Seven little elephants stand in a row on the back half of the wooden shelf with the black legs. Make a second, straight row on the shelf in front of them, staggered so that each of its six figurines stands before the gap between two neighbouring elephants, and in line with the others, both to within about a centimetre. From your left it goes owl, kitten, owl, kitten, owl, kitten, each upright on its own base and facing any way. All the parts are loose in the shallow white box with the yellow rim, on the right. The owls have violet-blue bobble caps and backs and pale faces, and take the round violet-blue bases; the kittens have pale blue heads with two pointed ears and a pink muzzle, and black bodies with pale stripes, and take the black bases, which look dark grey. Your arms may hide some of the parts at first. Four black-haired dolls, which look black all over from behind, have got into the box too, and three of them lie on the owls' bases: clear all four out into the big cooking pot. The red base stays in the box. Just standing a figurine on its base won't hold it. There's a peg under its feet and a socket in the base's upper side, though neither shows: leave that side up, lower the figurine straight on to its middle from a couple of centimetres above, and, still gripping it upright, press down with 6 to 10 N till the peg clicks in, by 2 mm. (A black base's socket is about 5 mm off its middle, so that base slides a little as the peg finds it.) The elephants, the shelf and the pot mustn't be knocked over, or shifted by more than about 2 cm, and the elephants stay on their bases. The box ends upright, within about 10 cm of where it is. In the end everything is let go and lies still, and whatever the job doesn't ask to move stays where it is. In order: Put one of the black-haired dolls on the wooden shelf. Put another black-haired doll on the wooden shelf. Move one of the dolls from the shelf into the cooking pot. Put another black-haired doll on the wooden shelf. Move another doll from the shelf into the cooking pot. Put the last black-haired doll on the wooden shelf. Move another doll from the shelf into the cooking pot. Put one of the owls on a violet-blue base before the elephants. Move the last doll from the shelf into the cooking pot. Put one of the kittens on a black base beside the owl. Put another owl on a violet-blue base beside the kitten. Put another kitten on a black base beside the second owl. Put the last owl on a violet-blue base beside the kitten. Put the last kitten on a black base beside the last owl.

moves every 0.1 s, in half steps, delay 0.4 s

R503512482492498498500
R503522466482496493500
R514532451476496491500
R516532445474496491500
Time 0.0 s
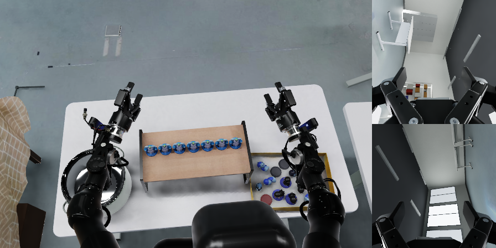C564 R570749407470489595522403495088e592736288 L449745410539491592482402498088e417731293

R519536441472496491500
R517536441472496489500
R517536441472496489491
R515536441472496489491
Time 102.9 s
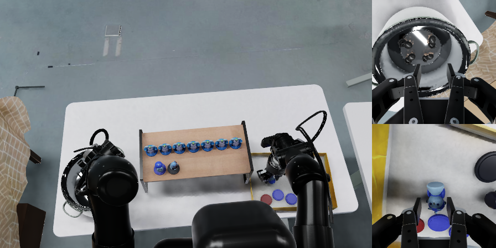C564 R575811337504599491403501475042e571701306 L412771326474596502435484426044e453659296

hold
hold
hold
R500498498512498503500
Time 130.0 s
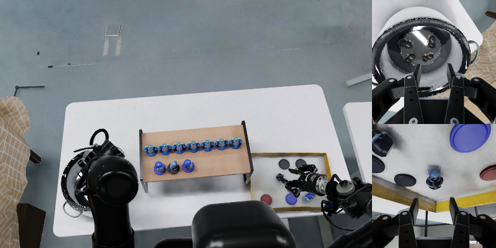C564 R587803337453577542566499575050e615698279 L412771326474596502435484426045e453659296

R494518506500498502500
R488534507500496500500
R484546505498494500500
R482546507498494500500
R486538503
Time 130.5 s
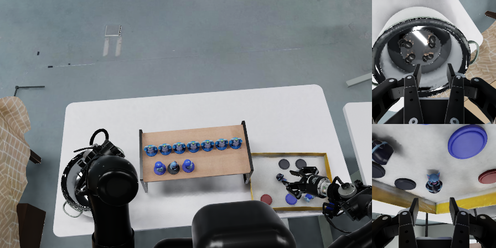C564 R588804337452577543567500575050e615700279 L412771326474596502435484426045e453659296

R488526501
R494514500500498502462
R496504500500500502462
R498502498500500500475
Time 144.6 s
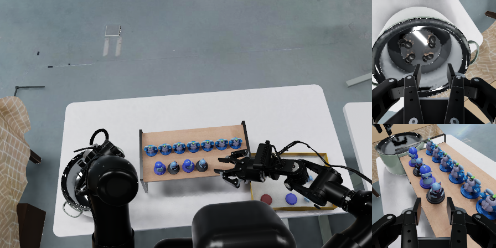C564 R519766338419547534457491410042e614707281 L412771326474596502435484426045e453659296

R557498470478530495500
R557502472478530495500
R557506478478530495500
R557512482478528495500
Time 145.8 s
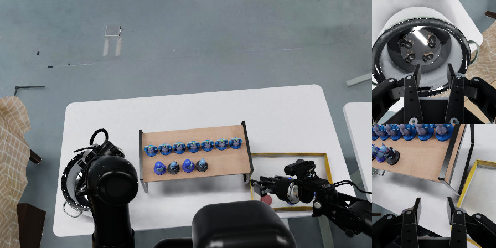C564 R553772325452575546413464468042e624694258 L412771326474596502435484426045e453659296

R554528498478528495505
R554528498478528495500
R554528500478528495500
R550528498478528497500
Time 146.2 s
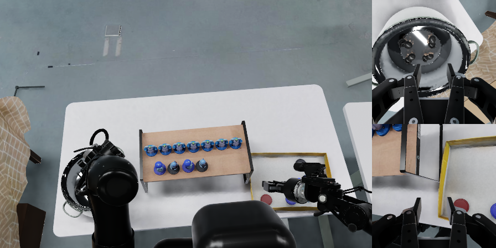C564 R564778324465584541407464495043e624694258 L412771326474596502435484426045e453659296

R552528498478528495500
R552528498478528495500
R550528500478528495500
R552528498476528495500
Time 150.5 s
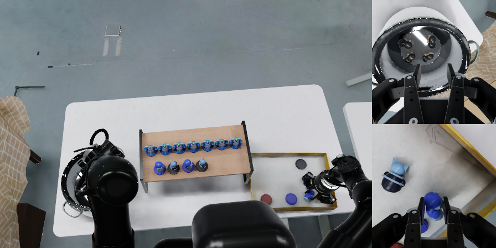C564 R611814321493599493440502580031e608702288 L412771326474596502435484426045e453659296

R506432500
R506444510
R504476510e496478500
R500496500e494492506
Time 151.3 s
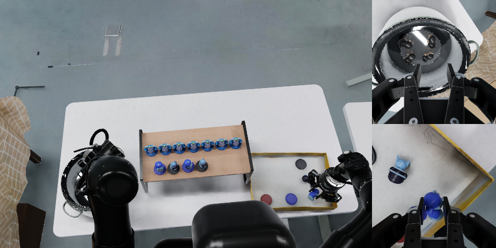C564 R612806320493599492440503580031e609695286 L412771326474596502435484426045e453659296

hold
hold
hold
R492502504500512500490
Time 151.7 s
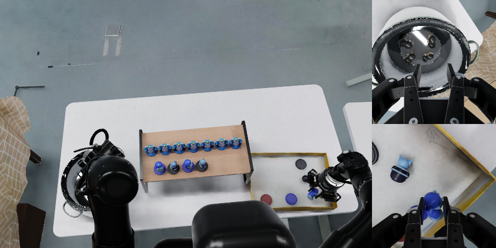C564 R611806320493599492440502580031e609695286 L412771326474596502435484426045e453659296

R482504507500524500490
R474506509500530500490
R467506513500532500490e481490517
R465506513500534500490e477488521
R465504516502532500490
R465504515500534500490
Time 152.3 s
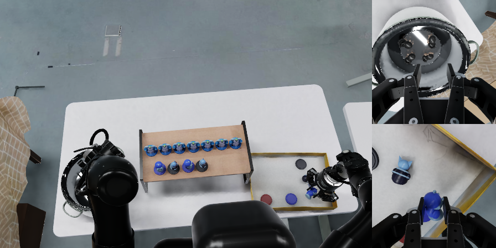C564 R609806321492599493450502587031e608695287 L412771326474596502435484426045e453659296

R468506511500536500490
R465506513500534500490
R467506513500534500490e479496517
R465508513500534502490e477496519
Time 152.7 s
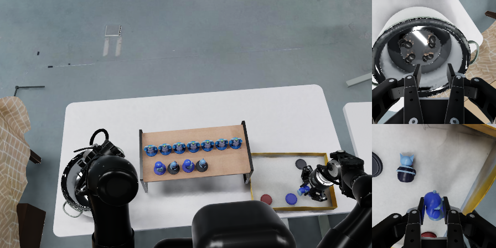C564 R603807324491599495475502597031e605693290 L412771326474596502435484426045e453659296

R467506515500534500490
R467506513500534500490
R465506513500534500490
R466508511500536500490
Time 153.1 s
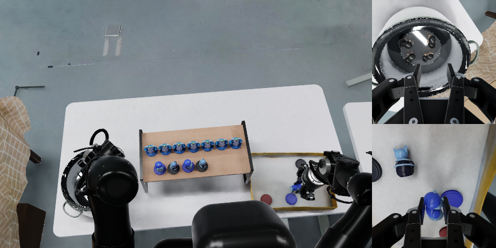C564 R597809327490599498502502600031e603693291 L412771326474596502435484426045e453659296

R468510509500536500490
R468510507500534500490
R468510509498534500490
R472512507498530500490
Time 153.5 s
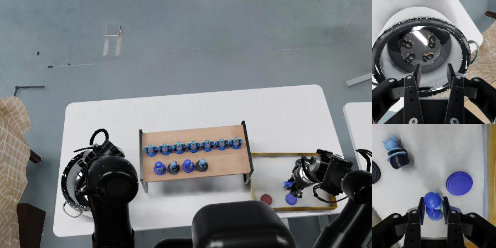C564 R590810330490599501529502596031e601694293 L412771326474596502435484426045e453659296

R476514507500526500490
R482516501500520500490
R486520497498512500490
R494514496498506500514
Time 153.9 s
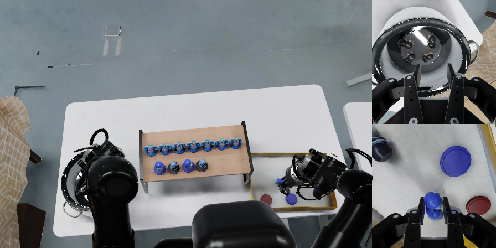C564 R584811333491599504553502585031e600695295 L412771326474596502435484426045e453659296

R500506498500502500513
R500502498500500500510
hold
hold
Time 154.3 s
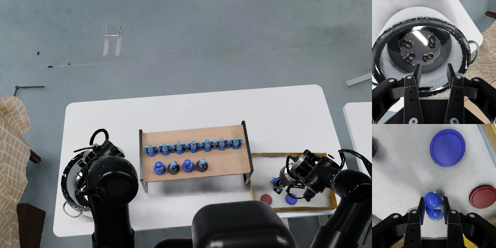C564 R580814334491599505563502578031e599698296 L412771326474596502435484426045e453659296

hold
hold
R502466500
R502428500
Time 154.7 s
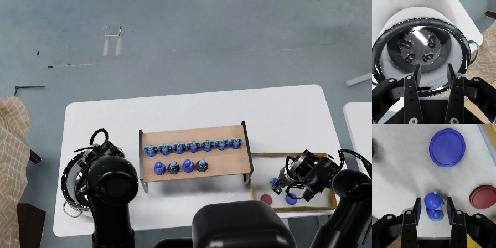C564 R580814334491599505563502577042e599698295 L412771326474596502435484426045e453659296

R502444508
R502478508e496480500
Re492492504
R498498502
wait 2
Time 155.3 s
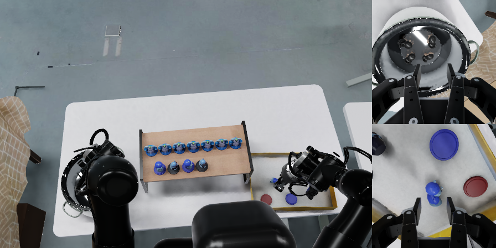C564 R580806334491599505564502577042e600692294 L412771326474596502435484426045e453659296

hold
R502498500508498508500
R504498498513498519500
R514498491515498523500
R517500489519498525500
R519500487519498527500
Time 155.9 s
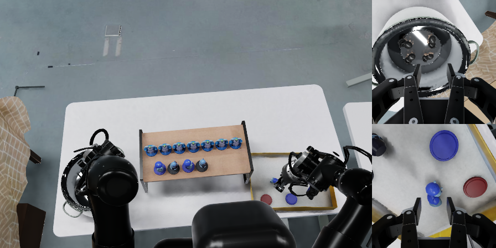C564 R580806334491599505563502577042e600691294 L412771326474596502435484426045e453659296

R519500485519498527500
R521500487519500527506
R521502487519500527506
R521502489521498527500
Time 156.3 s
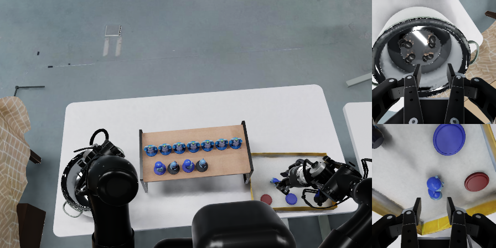C564 R580804334472594519559502581042e608692286 L412771326474596502435484426045e453659296

R519504487519498527500
R517508487509500514500
R513510489
R502502496
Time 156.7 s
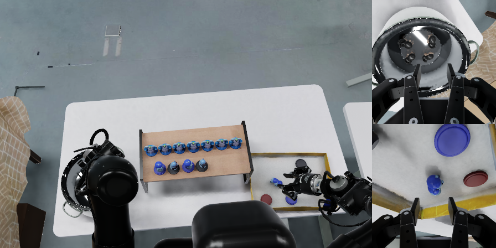C564 R582803333452582532556501583048e615697279 L412771326474596502435484426045e453659296

hold
hold
R496516504
R490534508500504500500
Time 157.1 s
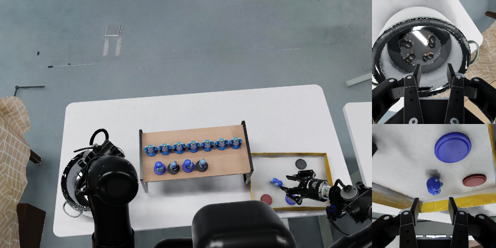C564 R584804331445575536556500583048e617701277 L412771326474596502435484426045e453659296

R482544507
R480546505498504500500
R486536503
R488526499
R496512502500500500465
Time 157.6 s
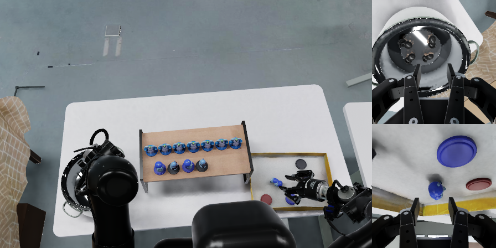C564 R584807332446575538557500582048e616704278 L412771326474596502435484426045e453659296

R498504502500500500465
R500500502500500500477
R498500500500500500483
R498500500500500500483
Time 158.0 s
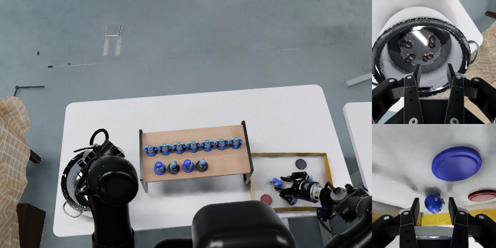C564 R581814333446575538558500581042e614709281 L412771326474596502435484426045e453659296

R498500500500500500483
R510468492
R521434485
R522448495
R512478505
hold
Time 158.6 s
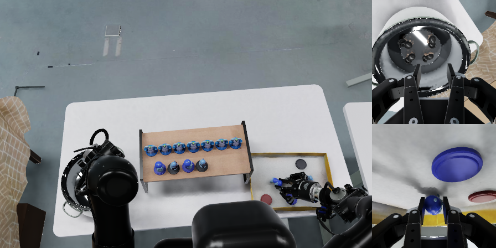C564 R581813333446575538558501581030e614709281 L412771326474596502435484426045e453659296

hold
hold
hold
R500476500506500492490
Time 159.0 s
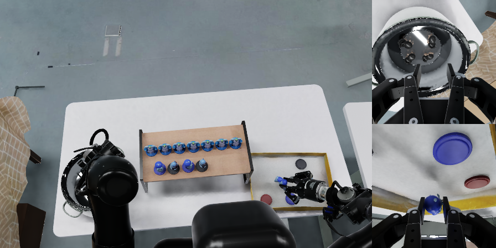C564 R584805332446575538558500581030e617702277 L412771326474596502435484426045e453659296

R502452498515500485490
R506436500521502479490
R510438496521504475490
R515450487521502475490
R519462479521502473490
R513478487530468459490
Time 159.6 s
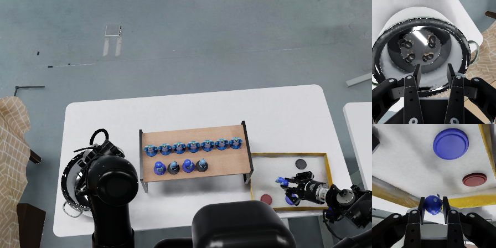C564 R584801330453577542557491581030e618696274 L412771326474596502435484426045e453659296

R500488500534430445490
R500496506535420439490
R500496506537420440490
R500498506537418442490e498500504
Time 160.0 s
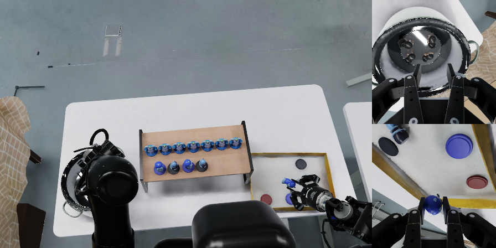C564 R587793326468578553549465580030e621688265 L412771326474596502435484426045e453659296

R498498506535418439490e498500504
R502500502535422439490
R498498502535420441490
R496496506535418441490
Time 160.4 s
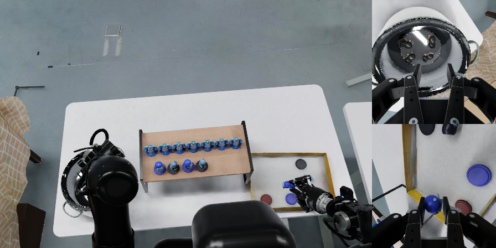C564 R587792326471578556476438574030e620687265 L412771326474596502435484426045e453659296

R498496508535418439490
R508498490526454451490
R517500473520490465490
R516514465515500471490
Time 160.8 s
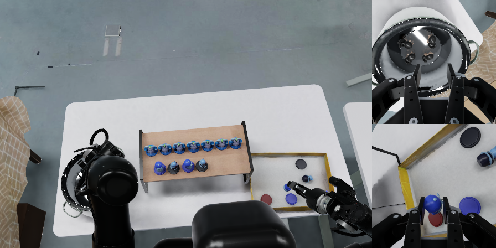C564 R588792325471576558417450525030e619686267 L412771326474596502435484426045e453659296

R511524472513502473490e506532506
R503526474503500484490e510530496
R505528476498502492490
R504528490502502490490
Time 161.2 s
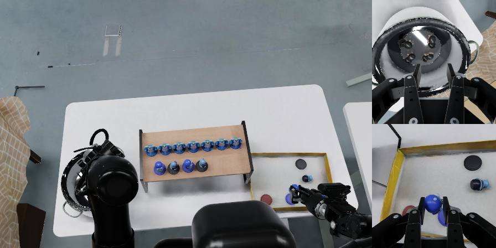C564 R591792323481574565402481493030e618685270 L412771326474596502435484426045e453659296

R496528494502500492490
R496524492500498494490e508530494
R498520494500498494490e513526483
R511522488500504494490
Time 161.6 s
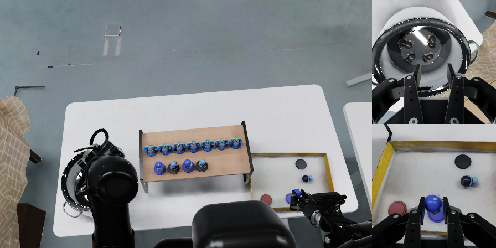C564 R593796320491572569400494493030e619690271 L412771326474596502435484426045e453659296

R506522490500502494490
R498520494500498494490
R496512496e511518482
R496506498e513510477
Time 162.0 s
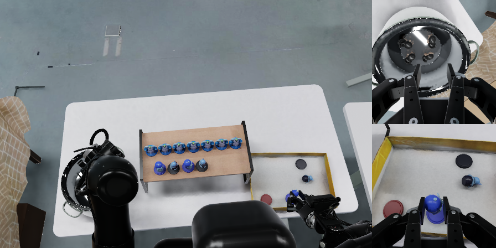C564 R592799320493570571400499492030e619695272 L412771326474596502435484426045e453659296

R510506490
R504504494
hold
hold
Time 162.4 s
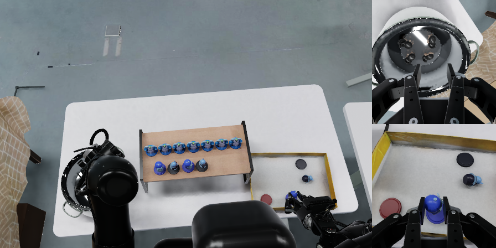C564 R592802319496570571400502492030e619699273 L412771326474596502435484426045e453659296

R502508500498502502490
R502514500
R498514500500498502490
R496514500e511516478
R498514500e513520475
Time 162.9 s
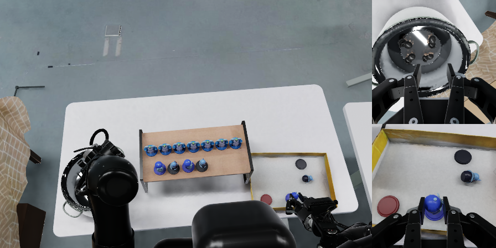C564 R593803319497570571400502493030e620699271 L412771326474596502435484426045e453659296

R509514488
R506512490
R500506500
R498506500e507510480
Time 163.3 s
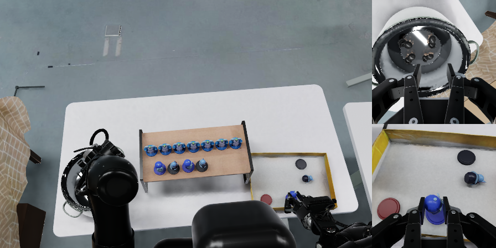C564 R592805320495570571400501492030e621702270 L412771326474596502435484426045e453659296

R498504502e509512476
R509510488
R504508492
R500506498
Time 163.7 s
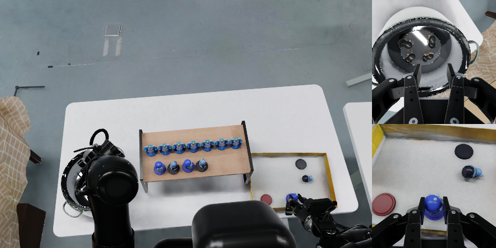C564 R592807319495570571400501492030e621704268 L412771326474596502435484426045e453659296

R500506498e505508484
R500506498e507510482
R506510490
R504508494
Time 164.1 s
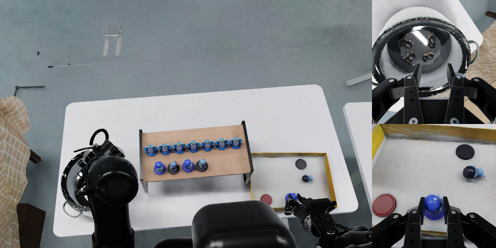C564 R593808319495570571400501492030e622705265 L412771326474596502435484426045e453659296

R500500500
R500500500500500500490
hold
hold
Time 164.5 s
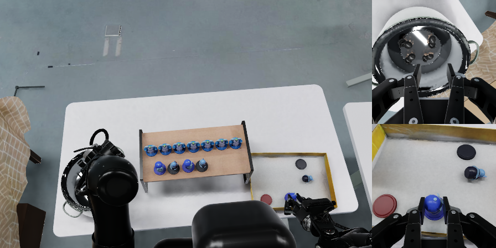C564 R592808319495570571400501492030e623706264 L412771326474596502435484426045e453659296

hold
R500456498
R500412498
R504428508
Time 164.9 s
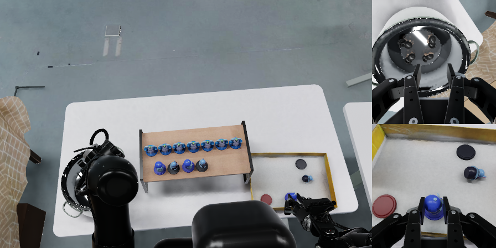C564 R592808319495570571400501493030e623705263 L412771326474596502435484426045e453659296

R505470512
R500494504
R498496502
R498498504
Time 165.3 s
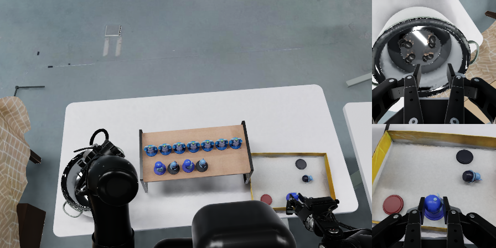C564 R592799318495571570400501492030e624699259 L412771326474596502435484426045e453659296

R498498504
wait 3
R498466502498494500490
R496434502498490498490
R500404508502488498490
R500396508500486498490
R504388510500488498490
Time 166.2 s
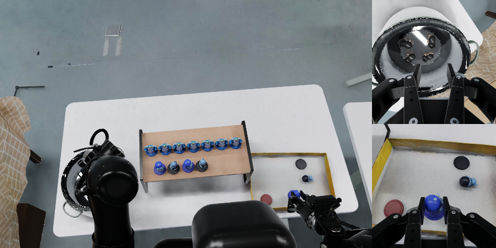C564 R592796319494571570400501491030e625696256 L412771326474596502435484426045e453659296

R502384510502488498490
R493398512502486498490
R485416513502486498490
R469442517500484498490
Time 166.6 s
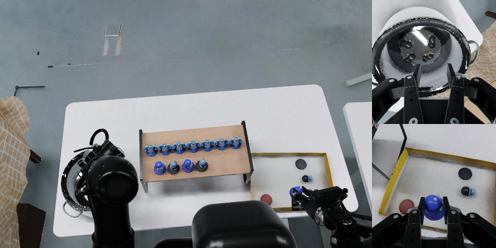C564 R590779319487573567402501480030e624686242 L412771326474596502435484426045e453659296

R455464518500484500490
R439484521500482500490
R433496523498480500490
R427500523498480500490
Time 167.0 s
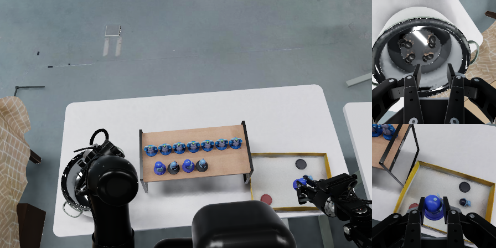C564 R587762320481574565405502470030e622683230 L412771326474596502435484426045e453659296

R431500525500480500490
R429500523498480502490
R429500523498482502490
R429500523500480500490
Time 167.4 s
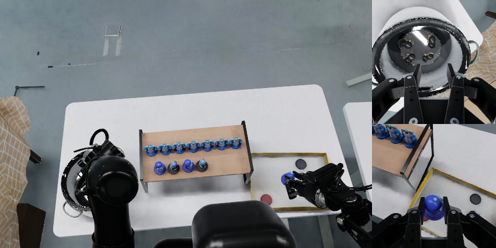C564 R577757324474574561409502459030e623685237 L412771326474596502435484426045e453659296

R429502523500480500490
R429500523500480502490
R429500523500480502490
R429502523500480502490
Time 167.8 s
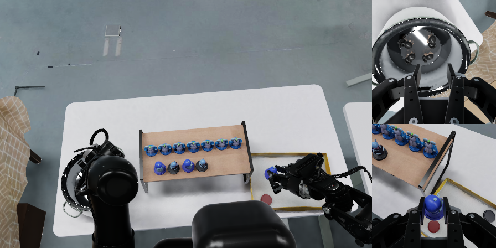C564 R561757330465575556416501446030e624687252 L412771326474596502435484426045e453659296

R429502521500480502490
R429500521500480502490
R429500521500482502490e469522561
R429502521500482502490e467524559
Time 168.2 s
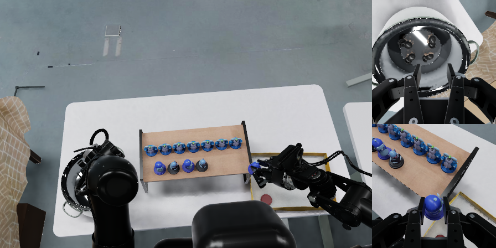C564 R550757334458574552423501437030e621688264 L412771326474596502435484426045e453659296

R431510517498482502490
R439518515500482502490
R445524516502480502490
R462538508502482502490
